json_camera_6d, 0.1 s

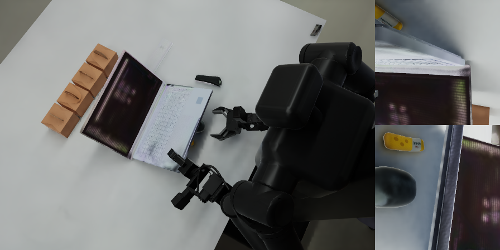R 97 -4 1345, -91 4 42, 9 -95 29, 93. L -41 115 1214, -56 -43 71, -55 -45 -71, 63. Camera 1325, 0 -30 -95
{"right": {"position": [0.097, -0.004, 1.345], "rotation": [-0.408, -0.306, -0.860, 0.092, -0.951, 0.294], "gripper": 0.093}, "left": {"position": [-0.041, 0.115, 1.214], "rotation": [-0.622, 0.783, -0.012, -0.547, -0.446, -0.709], "gripper": 0.063}}

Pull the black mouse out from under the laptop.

{"right": {"position": [0.073, -0.003, 1.353], "rotation": [-0.401, -0.320, -0.859, 0.127, -0.947, 0.294], "gripper": 0.094}, "left": {"position": [-0.042, 0.115, 1.214], "rotation": [-0.622, 0.783, -0.012, -0.547, -0.445, -0.709], "gripper": 0.062}}
